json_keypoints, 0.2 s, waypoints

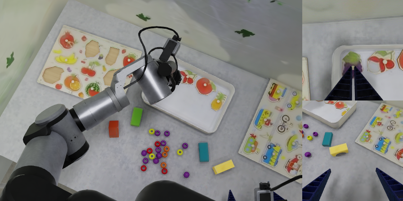R 255 -217 82, 61 36 -71, 51 -86 0, 103. L 519 152 19, 50 -3 -87, -5 -100 0, 7. Camera 124 33 1119, 24 11 -96, 41 -91 0
{"right": {"points": [182.1, -260.6, 166.8, 223.7, -164.3, 82.1, 286.1, -270.4, 81.6]}, "left": {"points": [458.8, 155.4, 123.3, 517.8, 138.6, 19.3, 519.2, 165.3, 19.2]}}

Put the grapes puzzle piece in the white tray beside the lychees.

{"right": {"points": [182.0, -260.6, 166.8, 223.6, -164.1, 82.1, 286.1, -270.5, 81.6]}, "left": {"points": [457.6, 155.3, 123.2, 516.4, 132.4, 19.2, 518.4, 171.4, 19.1]}}
